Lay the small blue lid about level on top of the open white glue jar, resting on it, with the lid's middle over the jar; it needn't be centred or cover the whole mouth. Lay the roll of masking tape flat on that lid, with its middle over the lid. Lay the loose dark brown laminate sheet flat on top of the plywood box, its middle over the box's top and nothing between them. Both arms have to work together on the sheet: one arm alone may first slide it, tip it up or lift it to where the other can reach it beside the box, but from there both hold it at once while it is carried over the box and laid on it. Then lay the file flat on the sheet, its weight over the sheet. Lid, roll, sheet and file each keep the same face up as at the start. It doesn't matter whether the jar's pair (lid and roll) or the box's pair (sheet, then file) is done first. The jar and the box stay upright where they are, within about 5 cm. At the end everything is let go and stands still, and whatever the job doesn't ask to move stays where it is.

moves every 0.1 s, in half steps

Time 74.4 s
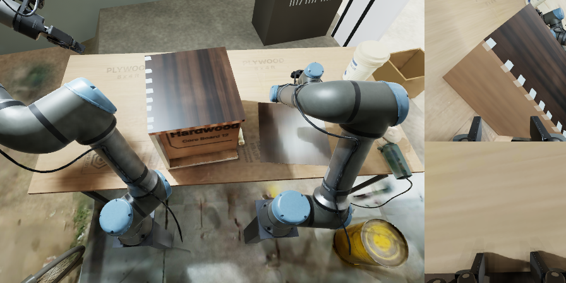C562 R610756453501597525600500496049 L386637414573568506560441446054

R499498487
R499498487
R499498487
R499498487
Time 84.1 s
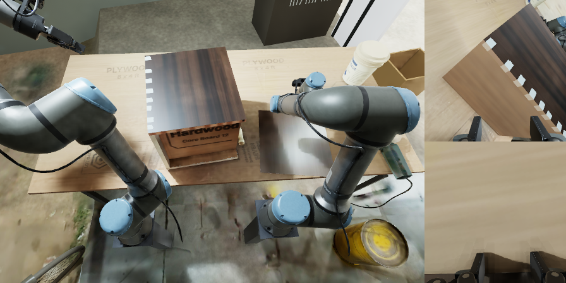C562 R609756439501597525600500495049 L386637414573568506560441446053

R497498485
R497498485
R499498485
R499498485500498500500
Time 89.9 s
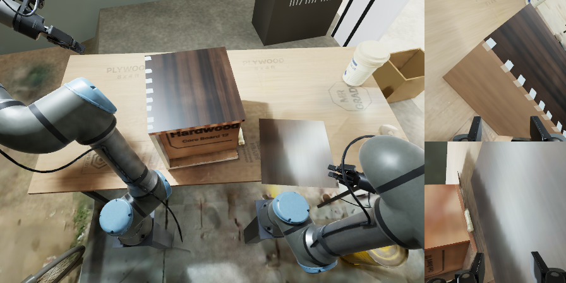C562 R628735340428543555535590475049 L386637414573568506560441446053

R537514424535546538500
R538512428534550532500
R539512433529550525500
R538512437526550520500
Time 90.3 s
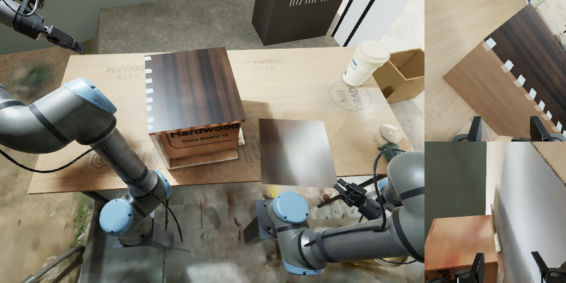C562 R635738328444516581510599488049 L386637414573568506560441446053

R537514440523546515500
R534514446520542512500
R526514454514534509500
R520510465511526506500
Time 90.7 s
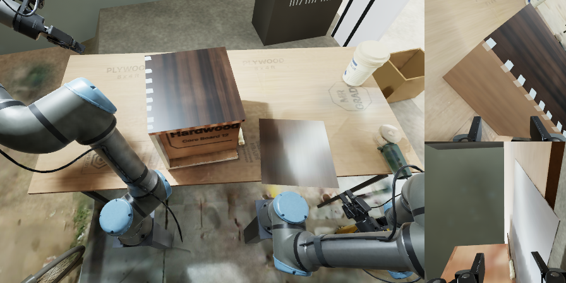C562 R641740318465502594501600498049 L386637414573568506560441446053

R511508478505516503500
R506504489503508503500
hold
hold
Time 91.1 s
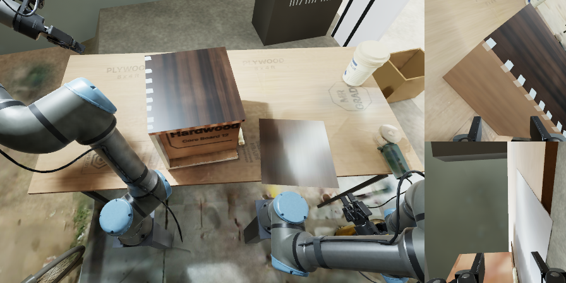C562 R642740316470500595500600500049 L386637414573568506560441446053

hold
hold
R501512504500496500500
R504522509500492500500
R508530512500488500500
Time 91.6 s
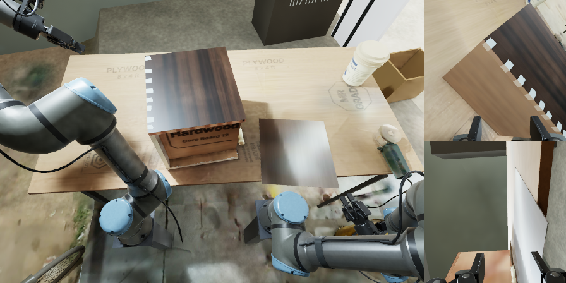C562 R643743317468500595500600500049 L386637414573568506560441446053

R510530512500490500500
R510530512500490500500
R506522509500492500500
R506522509500490500500
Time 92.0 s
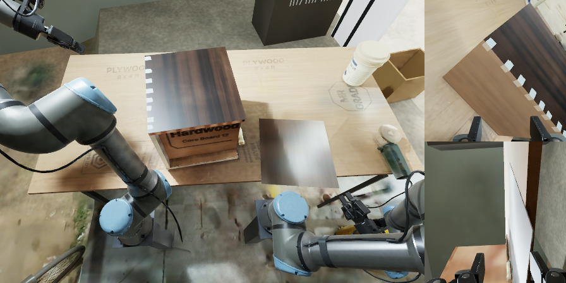C562 R644748319462500593500600500049 L386637414573568506560441446053

R506524509500490500500
R507530514500490500500
R508530512500490500500
R508530512500490500500
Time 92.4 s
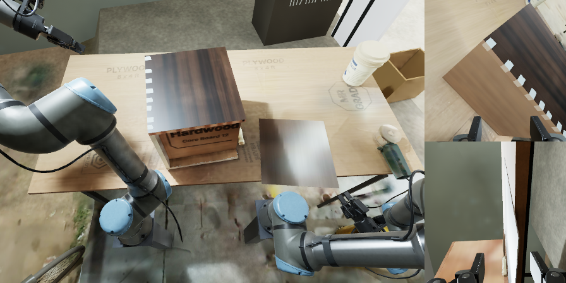C562 R646753321457500590500600500049 L386637414573568506560441446053

R506524509500490500500
R498512518500490500500
R493504525500490500500
R491500525500492500500
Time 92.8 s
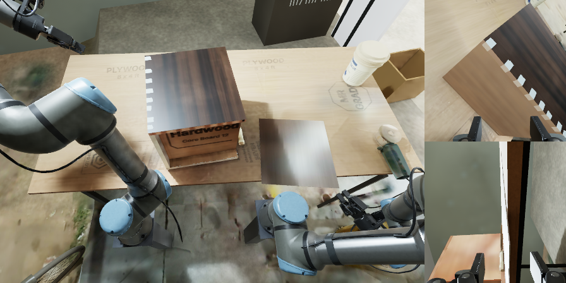C562 R646755324451500587500600500049 L386637414573568506560441446053

R491500525500492500500
R488500526500492500500
R491500523500492500500
R491500523500492500500
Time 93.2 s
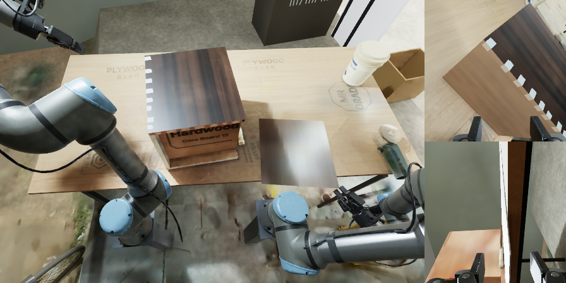C562 R644755328448500585500600500049 L386637414573568506560441446053

R491500525500492500500
R491500525500492500500
R491500525500492500500
R491500525500492500500
